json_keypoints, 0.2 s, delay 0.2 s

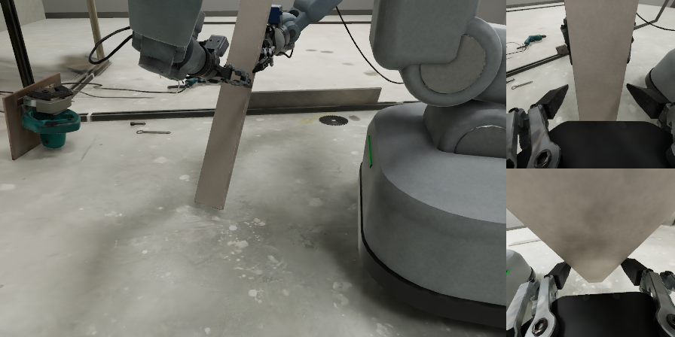R 371 -136 357, 25 94 -23, 97 -26 0, 83. L 380 -116 322, -23 -84 -50, -97 26 0, 101. Camera 124 785 576, 20 -86 -47, -97 -22 0
{"right": {"points": [341.1, -249.3, 384.3, 321.8, -123.1, 357.2, 421.1, -149.7, 357.0]}, "left": {"points": [407.3, -15.3, 381.9, 321.7, -100.0, 322.5, 438.1, -131.6, 322.3]}}

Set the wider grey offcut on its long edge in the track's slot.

{"right": {"points": [342.7, -252.8, 389.1, 335.9, -129.2, 361.3, 414.8, -152.3, 361.0]}, "left": {"points": [413.7, 10.7, 396.1, 327.7, -73.6, 336.3, 445.0, -105.2, 335.5]}}
